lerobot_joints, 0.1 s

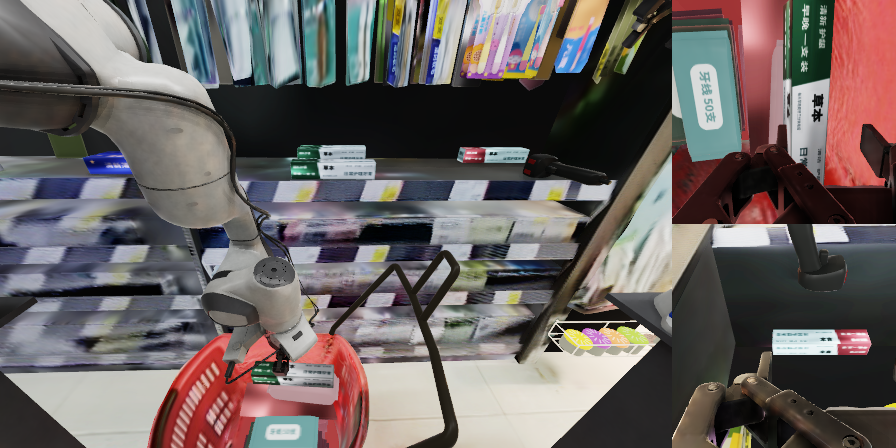R joints -4 -62 -7 -160 -3 126 -8, 348 -630 291, 46 1 -89, 0 100 0, 87. L joints -83 76 10 -104 14 179 -3, 172 112 -408, 18 5 -98, 98 -5 18, 57. Camera -217 -4 198, 88 -2 -47, -2 -100 1
{"right_j1.pos": -3.6, "right_j2.pos": -62.2, "right_j3.pos": -6.7, "right_j4.pos": -160.1, "right_j5.pos": -3.2, "right_j6.pos": 125.6, "right_j7.pos": -8.0, "right_grip.pos": 99, "left_j1.pos": -83.2, "left_j2.pos": 76.0, "left_j3.pos": 9.9, "left_j4.pos": -104.2, "left_j5.pos": 14.0, "left_j6.pos": 178.7, "left_j7.pos": -2.8, "left_grip.pos": 65}

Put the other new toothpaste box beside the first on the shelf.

{"right_j1.pos": -3.6, "right_j2.pos": -62.2, "right_j3.pos": -6.7, "right_j4.pos": -160.1, "right_j5.pos": -3.2, "right_j6.pos": 125.6, "right_j7.pos": -8.0, "right_grip.pos": 99, "left_j1.pos": -81.3, "left_j2.pos": 84.0, "left_j3.pos": 9.0, "left_j4.pos": -93.9, "left_j5.pos": 13.7, "left_j6.pos": 176.5, "left_j7.pos": -2.2, "left_grip.pos": 64}
